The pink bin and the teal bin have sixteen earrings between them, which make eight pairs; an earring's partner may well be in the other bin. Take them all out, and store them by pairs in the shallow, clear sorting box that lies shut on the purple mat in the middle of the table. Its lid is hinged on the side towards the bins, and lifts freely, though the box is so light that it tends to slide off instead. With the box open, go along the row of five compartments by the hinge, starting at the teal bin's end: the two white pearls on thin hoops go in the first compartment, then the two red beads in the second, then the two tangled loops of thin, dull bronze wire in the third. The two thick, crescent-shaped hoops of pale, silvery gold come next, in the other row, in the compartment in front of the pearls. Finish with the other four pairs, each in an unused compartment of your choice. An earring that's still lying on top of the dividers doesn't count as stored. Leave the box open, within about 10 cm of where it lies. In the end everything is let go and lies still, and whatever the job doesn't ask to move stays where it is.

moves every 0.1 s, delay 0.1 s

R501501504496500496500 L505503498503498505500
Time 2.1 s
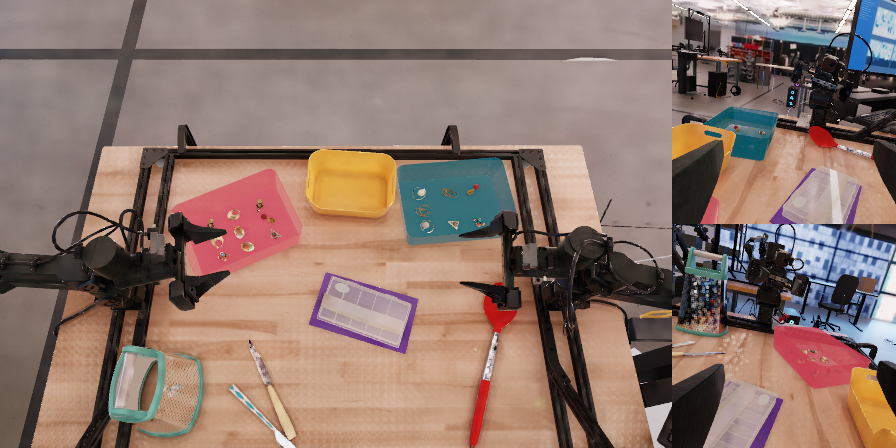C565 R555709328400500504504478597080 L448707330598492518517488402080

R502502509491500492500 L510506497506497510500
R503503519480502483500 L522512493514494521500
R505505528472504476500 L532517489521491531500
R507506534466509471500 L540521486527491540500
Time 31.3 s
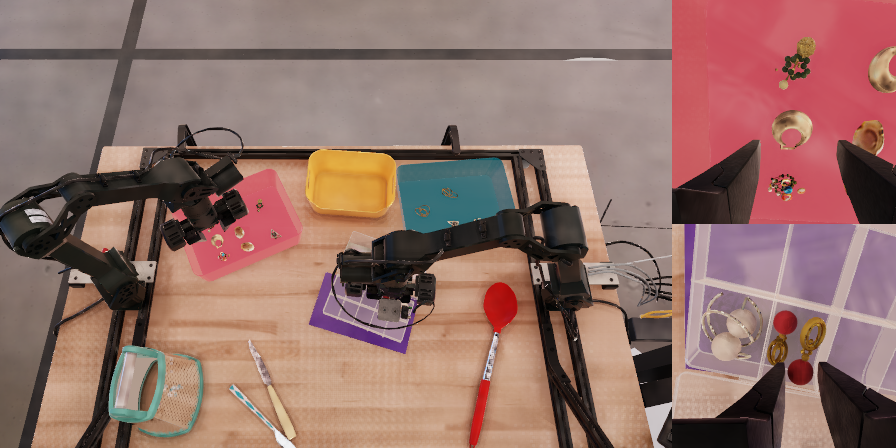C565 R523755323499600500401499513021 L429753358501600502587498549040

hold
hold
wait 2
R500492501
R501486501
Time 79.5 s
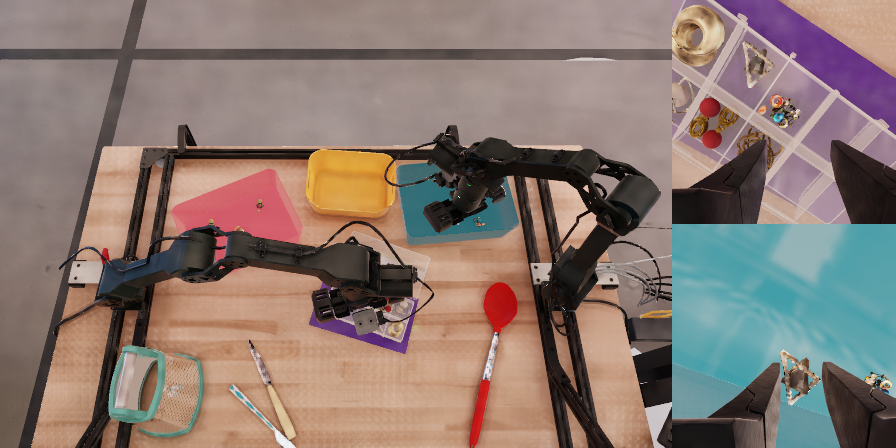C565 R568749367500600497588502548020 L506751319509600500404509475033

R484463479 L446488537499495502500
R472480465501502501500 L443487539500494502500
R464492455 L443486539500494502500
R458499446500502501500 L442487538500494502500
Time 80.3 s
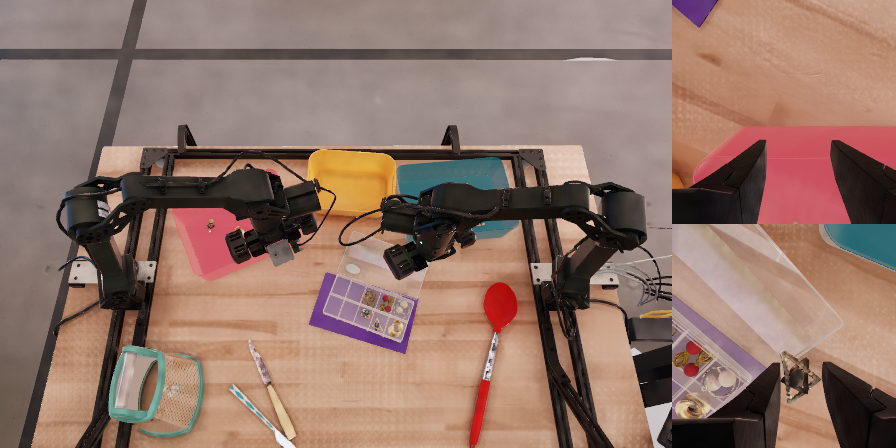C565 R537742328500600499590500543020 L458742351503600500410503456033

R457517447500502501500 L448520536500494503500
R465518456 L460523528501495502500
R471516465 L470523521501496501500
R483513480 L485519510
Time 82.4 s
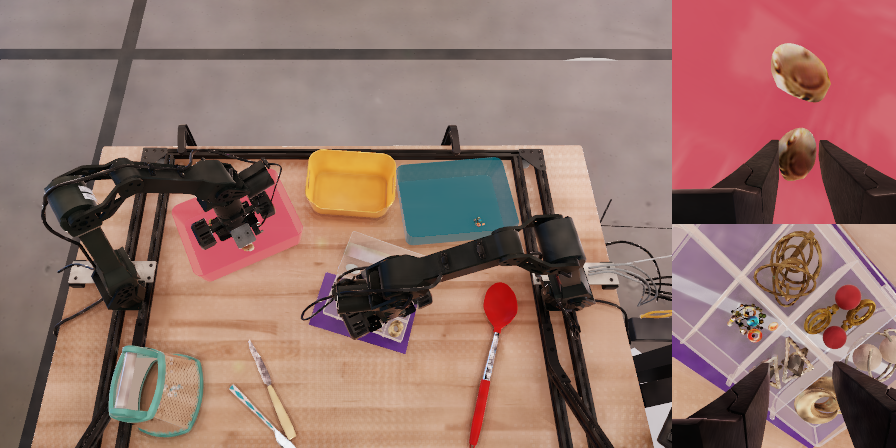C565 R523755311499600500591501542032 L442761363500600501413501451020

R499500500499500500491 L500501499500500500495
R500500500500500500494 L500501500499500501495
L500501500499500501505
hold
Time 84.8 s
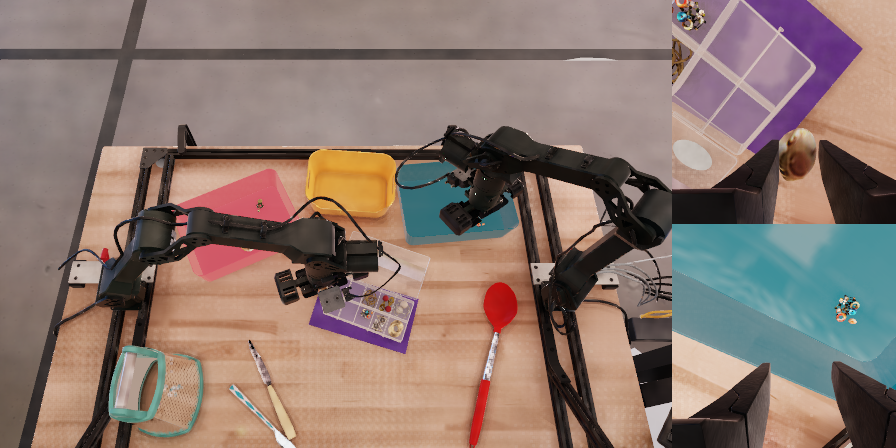C565 R577742364506599491582500557030 L496747321501600500405501469020

R519533518499497499500 L534507475
R508529509 L519509486
R502519504 L508511494
R500509501 L503507498
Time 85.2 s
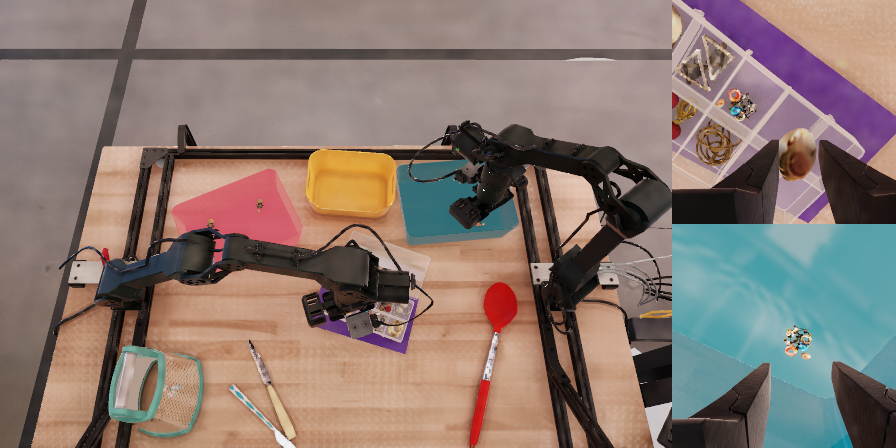C565 R582752369507599490580500559030 L504751314501600500404501471020

R501503500 L501502499
hold
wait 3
R500505501500497500500
R500511502499494500500
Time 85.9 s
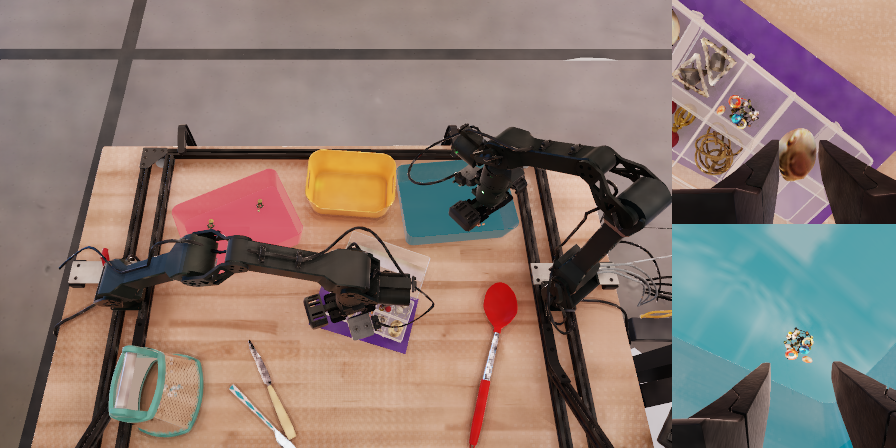C565 R582753368507599490580500560030 L504752314500600500404501471020

R500515501499494500500 L500503500500501500500
R500516501500497501500 L500506499
R500515500 L500508500
R500512500 L499508500
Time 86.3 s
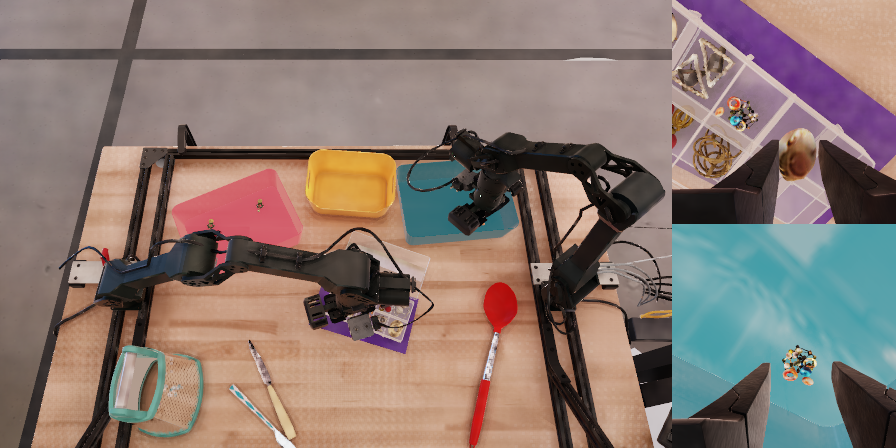C565 R582759369507599490577501564030 L505753314501600500404501471020

R500506500500499500481 L499505500500501500514
R500502500500499500481 L500502500500501500506
R500501499499500500488
R500501499499500500495
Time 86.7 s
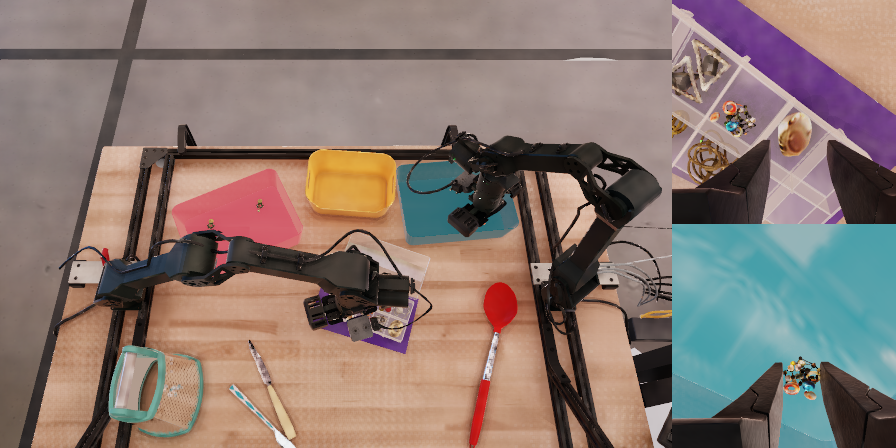C565 R582761369508599490576500564017 L504754314501600500404501472026

R500501499500500500495
R500501499500500500495
R500501500500500500505
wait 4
R500492499 L498496501500499500500
R500484499 L496490503
R497466499500499500500 L484488511499495500511
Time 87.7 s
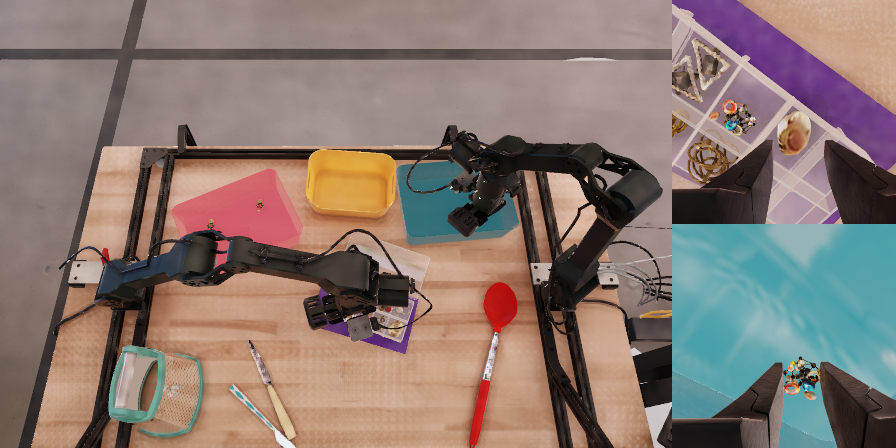C565 R582758369507599490576501565017 L504753314501600500404501472026

R496453496500498500500 L473490519499492500511
R483454485501493502500 L459490529499488500507
R471463474501488503500 L452487534499486500500
R456480464501486504500 L447486537499484500500
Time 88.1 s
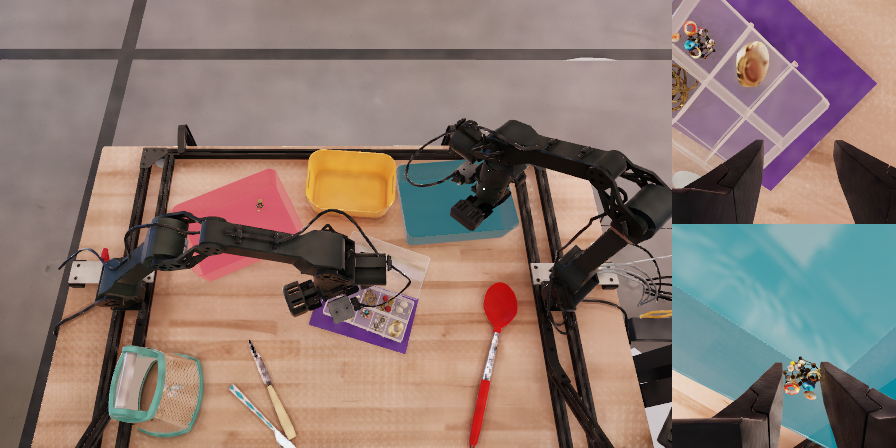C565 R573741362507599492568502574017 L486747326501600499411500455036

R450492458501487503500 L447485537499484500500
R446499454501488503500 L447487537499485500500
R445499453502488503500 L447487537499484500500
R444500453502488503500 L448493536499483500500
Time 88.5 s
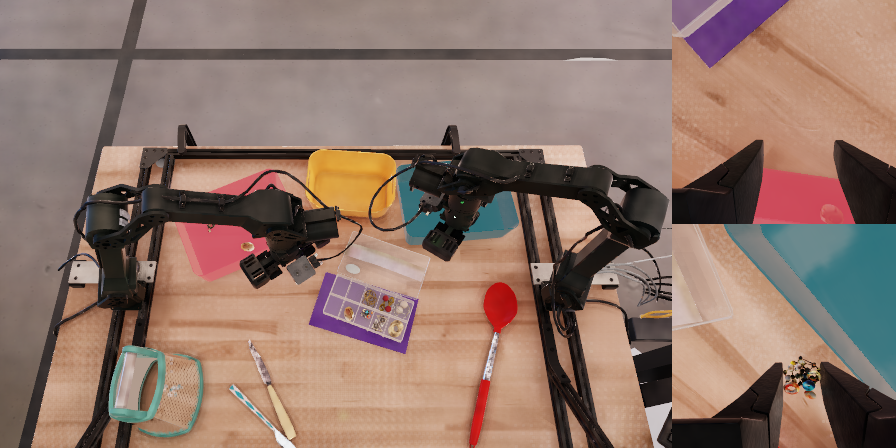C565 R554740346504600494555503583017 L468741339501600498421500439036

R444501453502487503500 L450497535499483499500
R444505454502487503500 L458507529499485500500
R444509454502487503500 L466515524499486500500
R446513455502488502500 L479525515499491500500
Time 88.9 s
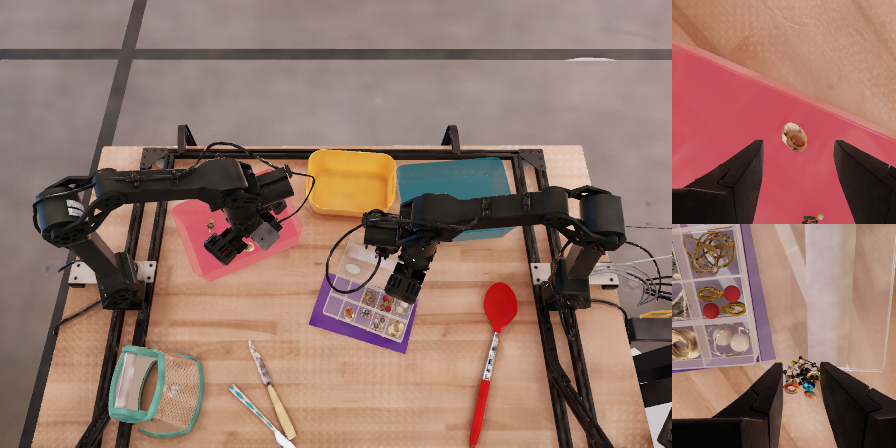C565 R529743325501600498537502593017 L449744352502600497438499422036

R448515457502488502500 L488532509500494500500
R458514465502490502500 L496526503
R466511472501492502500 L499517501
R480511484501496501500 L501507501
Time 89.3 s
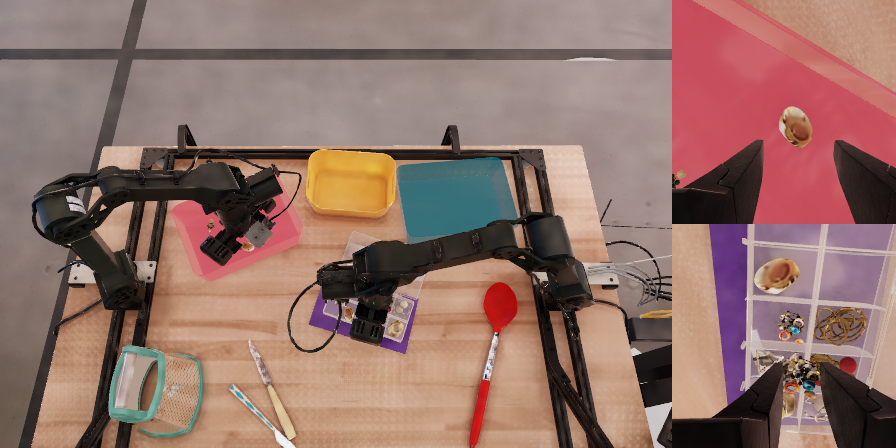C565 R514748312499600499525501597017 L447753354502600497440499420036

R490511493 L500503500
R497508499
R498502500
hold
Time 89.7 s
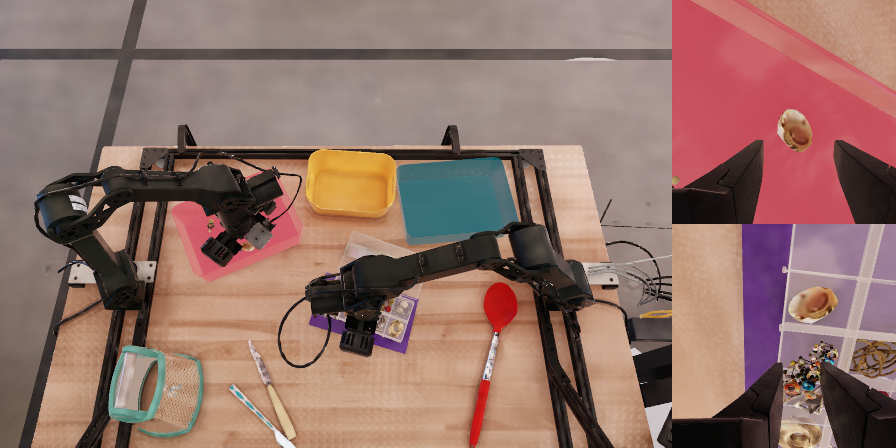C565 R512751311499600500524500597017 L447754354502600497440499420036

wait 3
L499505501
L499509500
R500505500500499500500 L500515500
R501510501 L500517500
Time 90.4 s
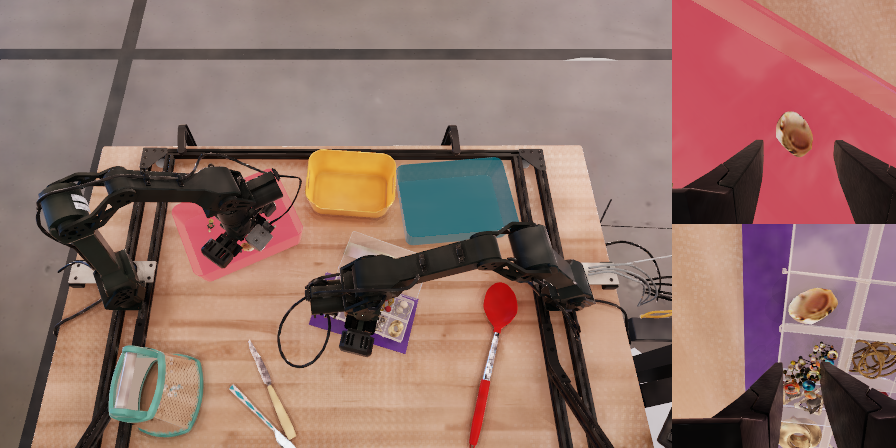C565 R512751311499600500524500597017 L447757354502600497441499420036

R501511501 L500515500
R500511501 L500511500
R501506501500499500514 L500505500500500500481
R500503500500500500505 L500502500500500500481
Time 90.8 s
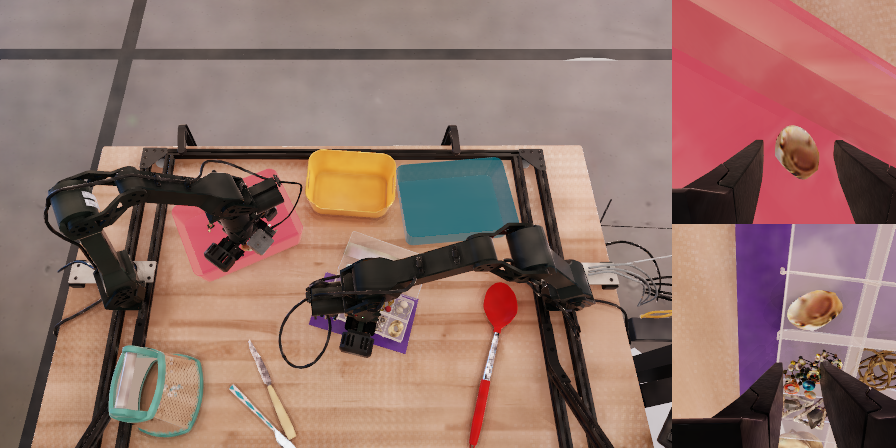C565 R512755311499600500523500597020 L447761353502600497441499420030

R500500500 L499501500500500500488
hold
hold
hold
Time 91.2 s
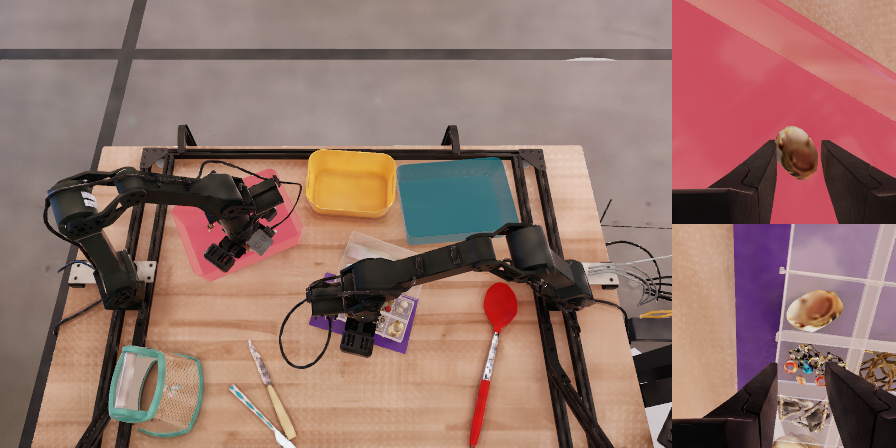C565 R512755311499600500523500597023 L447761353502600497440499420022

L499501501500500501506
hold
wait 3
R503493501 L500493500
R505486503 L500486500
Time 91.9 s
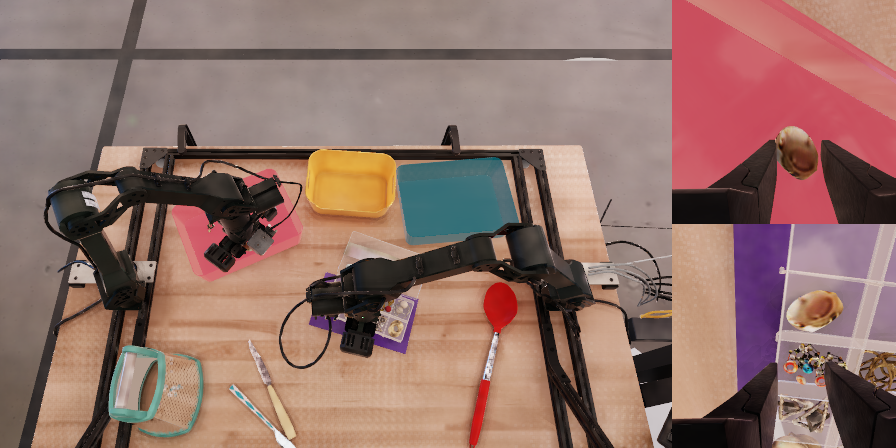C565 R512755311499600500523500597023 L447761354502600497441499420022

R518476512 L502468498500498500500
R531470520 L504454496500495500500
R542465527 L514454490500489500500
R548464531 L523462484500484500500
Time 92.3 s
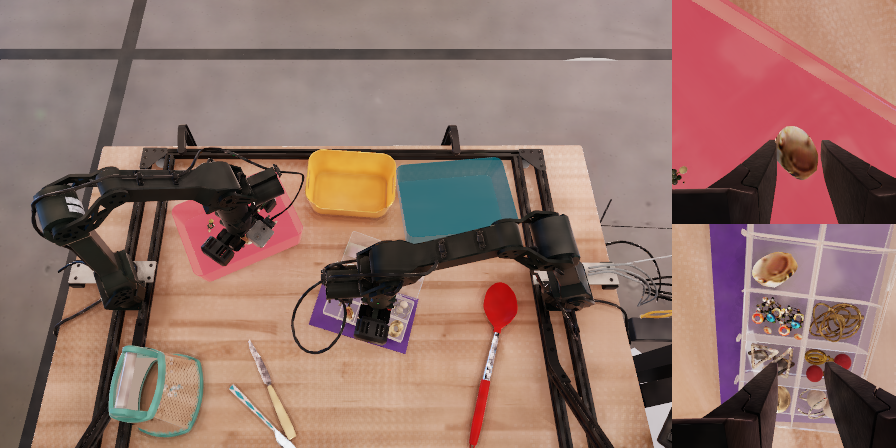C565 R523743318499600500523500597023 L449746352501600497446498416022

R554471535500500499540 L538478475499480500500
R557479536501499499540 L547491469499477500500
R559487537501499499536 L554502464500476500500
R560492538500500500517 L558506462500476500500
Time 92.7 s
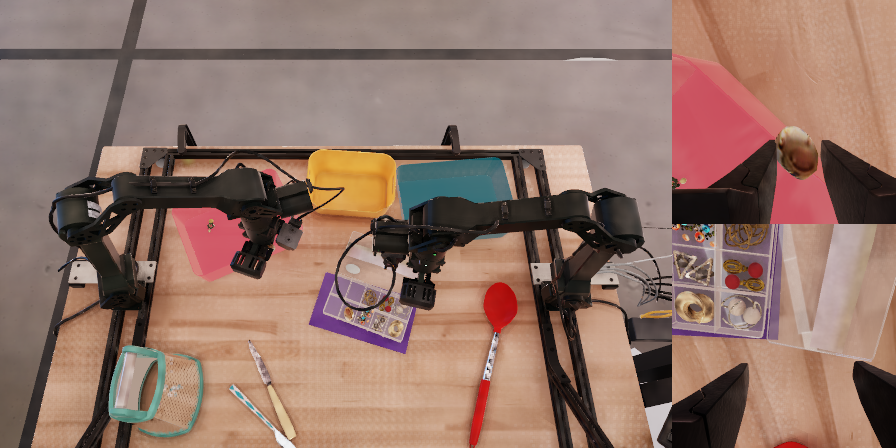C565 R545733332499600500523500597064 L467741340502600498474499403022

R560495539500500500506 L559509462499477500500
R559495538 L558509462499478500500
R549495531 L556509464500479500500
R541496526501500499500 L553509464500479501500
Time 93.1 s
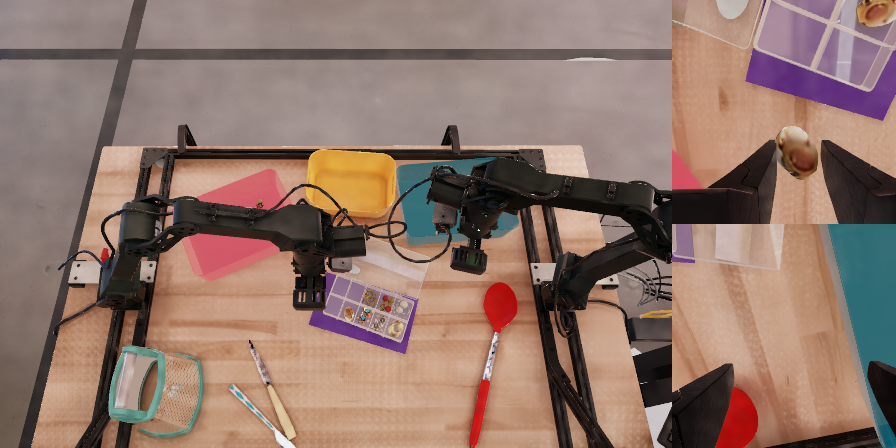C565 R568730347499600500522500597070 L491745325502600499504499400022

R527497517 L543508472500483500500
R518498510 L534507478500487500500
R508500504 L519509488500493500500
R502500501 L509510494500496500500
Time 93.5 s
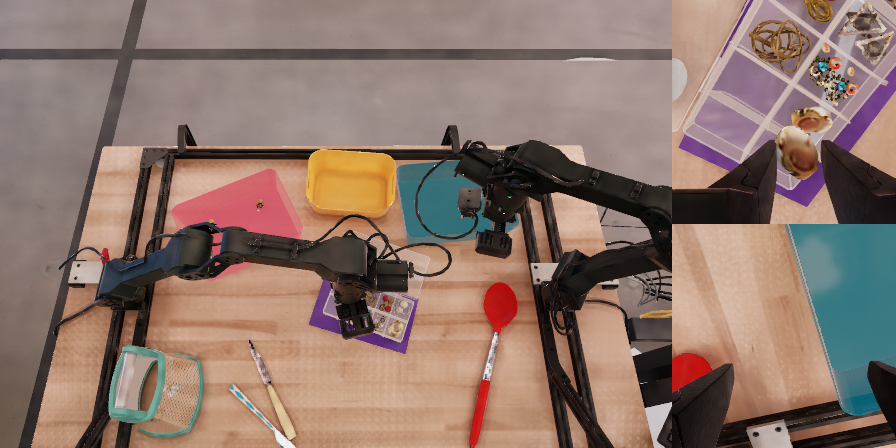C565 R576729352500600501523499597070 L505750316501600500524500403022

L503507499
L502502500
hold
hold
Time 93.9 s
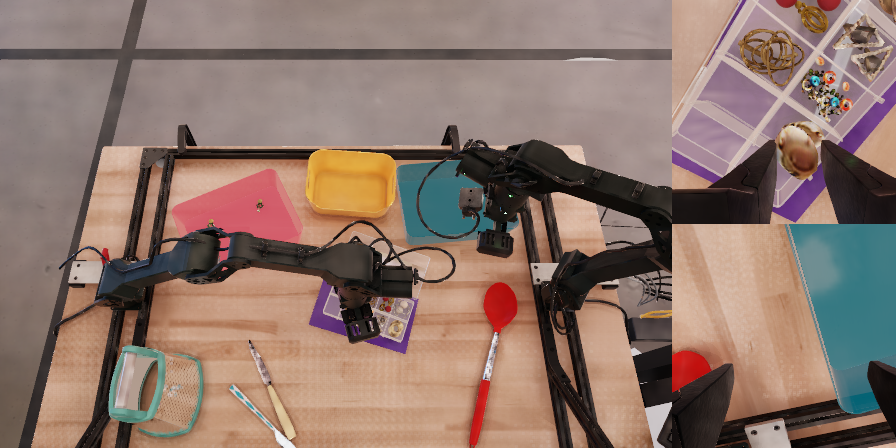C565 R576729352500600501522499597070 L506751316501600500525500403022

hold
L499504501
L499508502
L499509502
L500508501
L500505500500500500514
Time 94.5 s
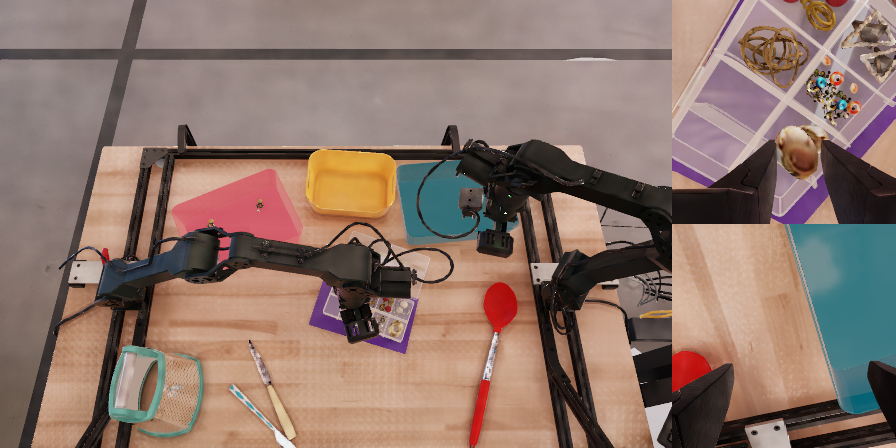C565 R576729352500600501522499597070 L505754316501600500525500403022

L500501500500500500505
hold
hold
hold
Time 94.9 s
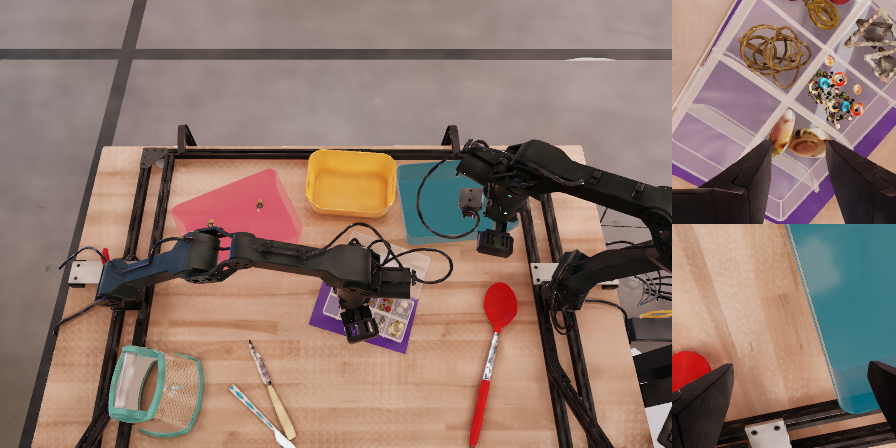C565 R576729352500600501522499597070 L505755316501600500525500403027

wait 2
L498495502
L496490503500498500500
L482488511500493500500
L470489519500488500500
L457489528500482501500
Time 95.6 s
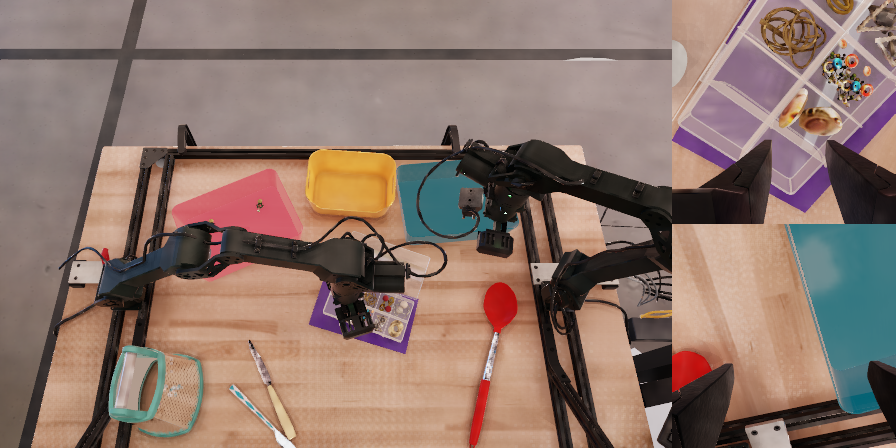C565 R576729352500600501522499597070 L499751320501600500533500406027

L449487533501479501500
L444486536501477501500
L444486536501477500500
L444488536501476499500
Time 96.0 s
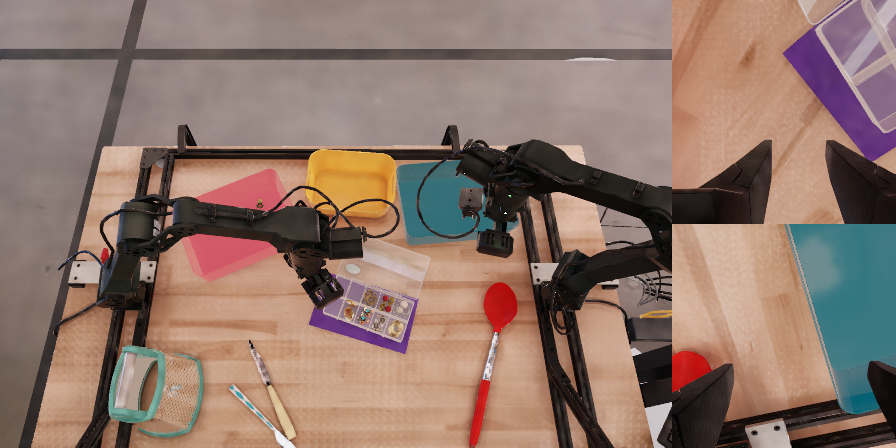C565 R576729352500600501522499597070 L478744334500600502560501420027

L443491537502475500500
L443497536502474500500
L443501536502474500500
L443509536501475500500
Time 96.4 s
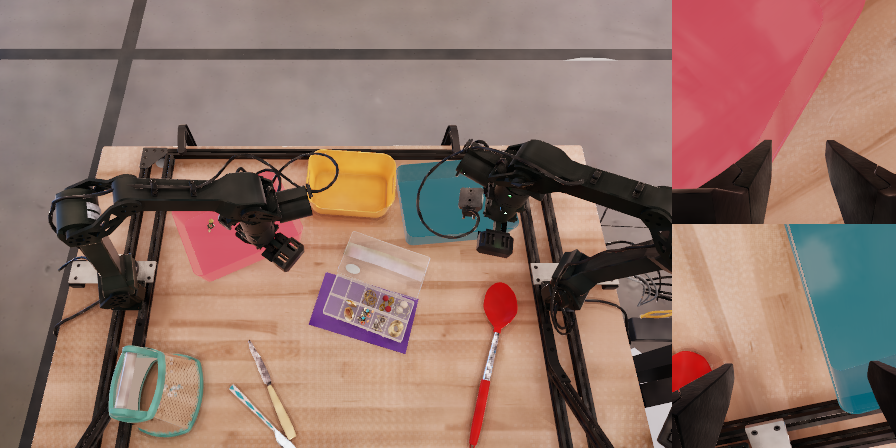C565 R576729352500600501522499597070 L455742349499600505585503447027

L444513536502476499500
L447517534502478499500
L450518533502479499500
L460516527501483499500
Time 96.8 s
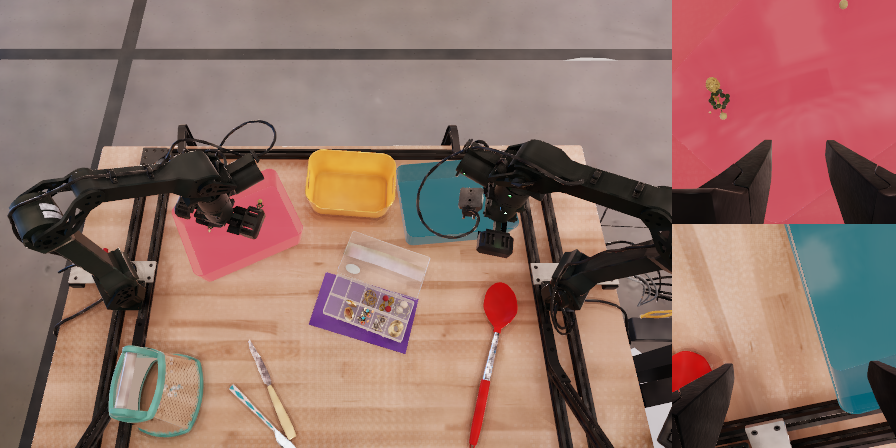C565 R576729352500600501522499597070 L431749364499600507598503480027

L467513521501487500500
L483512511501493500500
L492512505
L499507501
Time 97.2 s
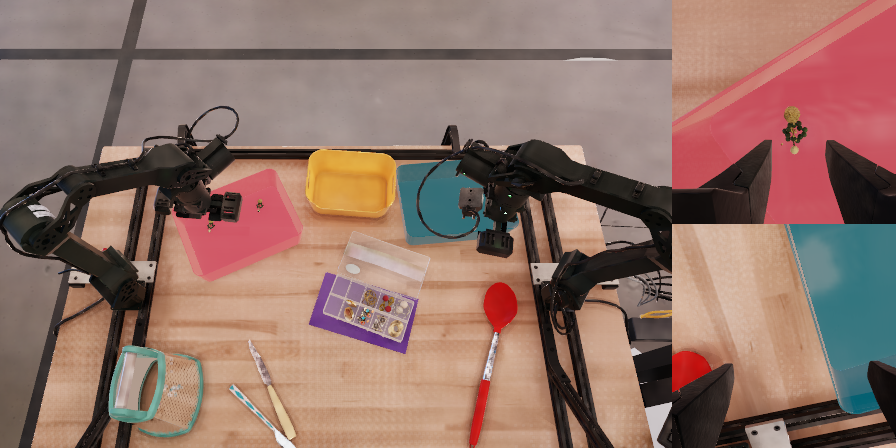C565 R576729352500600501522499597070 L425753368498600508599503489027

L499502500
hold
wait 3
L500505499500498500500
L500509499500496500500
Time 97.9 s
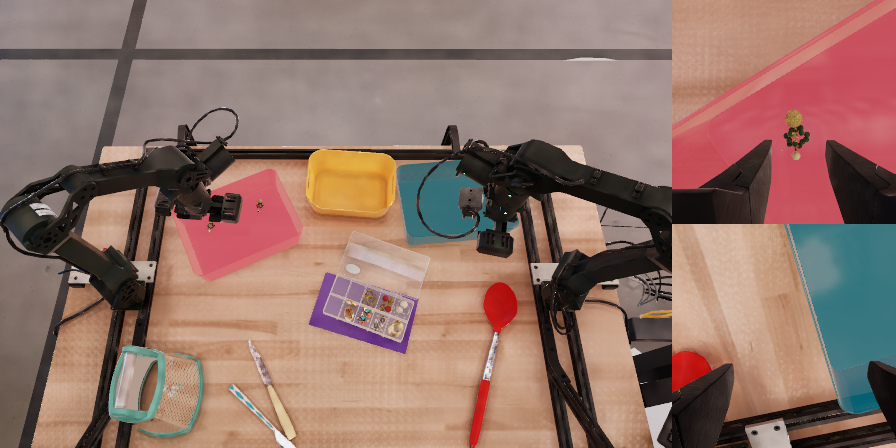C565 R576729352500600501522499597070 L424754368498600508599503489027

L500516498500495499500
L501519499500495499500
L500516500500497500500
L500510500
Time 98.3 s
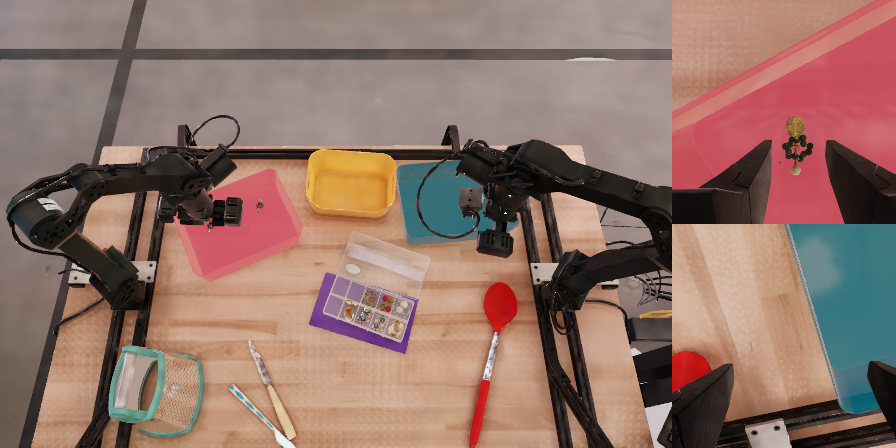C565 R576729352500600501522499597070 L424760368498600508600502495027

L500505500500500500483
L500502500500500500483
L499501500500500500490
L499501499500500500493
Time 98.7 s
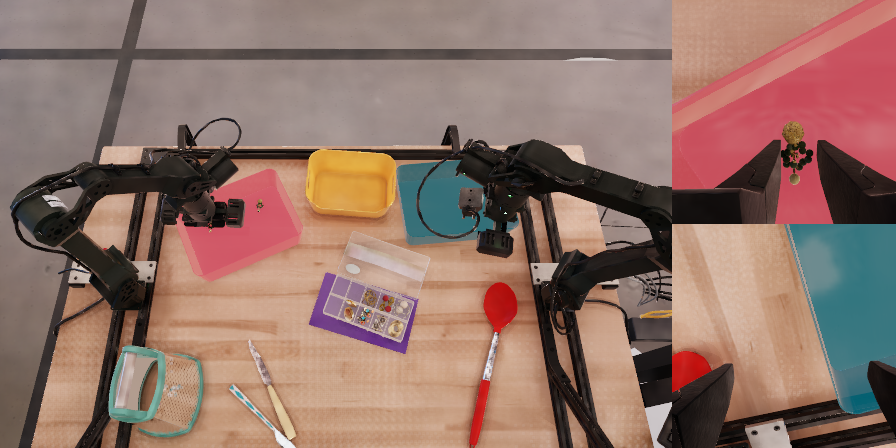C565 R576729352500600501522499597070 L425761368499600508600501495018

L499501499500500500493
L499501499499500500493
hold
hold
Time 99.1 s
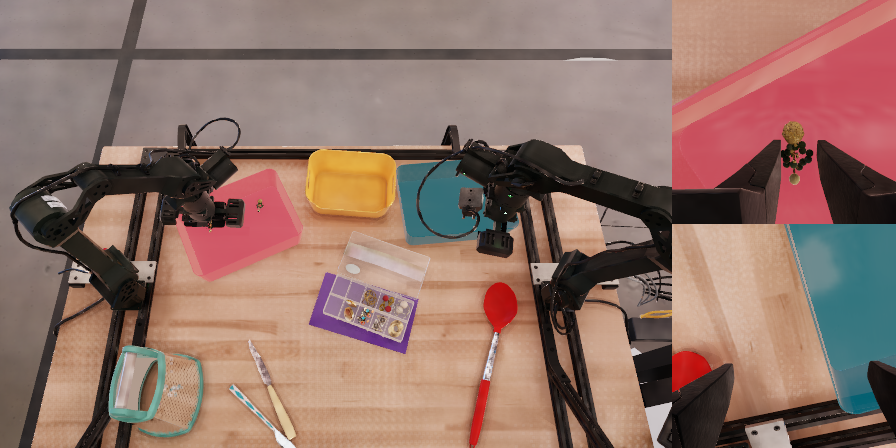C565 R576729352500600501522499597070 L425761368499600508600501495018

hold
hold
L500493499
L501486499
L513478494500503500490
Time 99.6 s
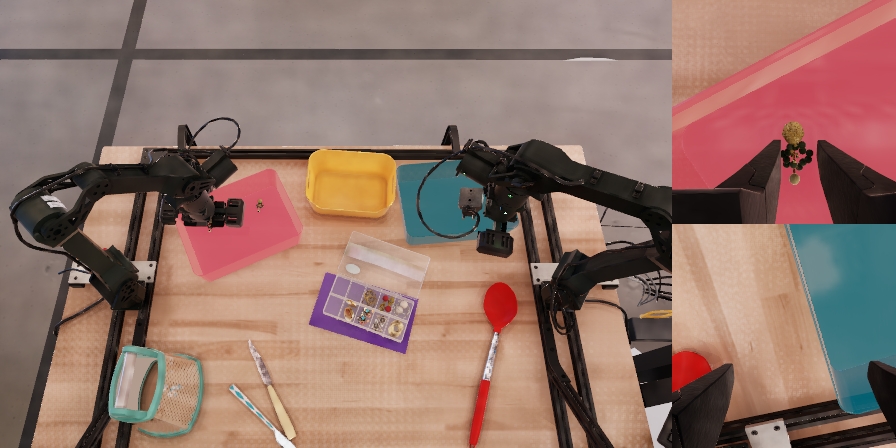C565 R576729352500600501522499597070 L424759367498600507600502495018

L524474488500505500490
L541473481499509499490
L551474475499511499490
L557474471498513499490
